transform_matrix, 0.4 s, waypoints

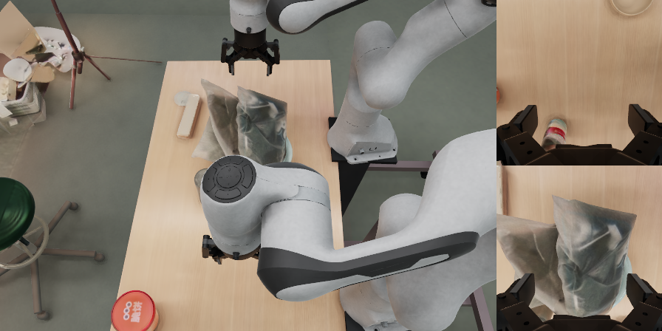R 324 -246 303, -1 3 -100, -100 1 1, 85. L 319 251 296, -4 1 -100, -100 0 4, 85. Camera 300 485 1053, 2 -51 -86, -100 -4 0
right matrix: -0.014 -1.000 -0.014 0.324 -0.999 0.014 0.031 -0.246 -0.031 0.015 -0.999 0.303; gripper: 0.085
left matrix: 0.003 -0.999 -0.043 0.319 -1.000 -0.004 0.006 0.251 -0.006 0.043 -0.999 0.296; gripper: 0.085

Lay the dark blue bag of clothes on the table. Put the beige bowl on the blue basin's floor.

right matrix: -0.109 -0.992 -0.063 0.315 -0.986 0.100 0.131 -0.265 -0.124 0.077 -0.989 0.293; gripper: 0.056
left matrix: -0.009 -0.998 -0.055 0.309 -1.000 0.009 0.007 0.222 -0.007 0.055 -0.998 0.273; gripper: 0.050
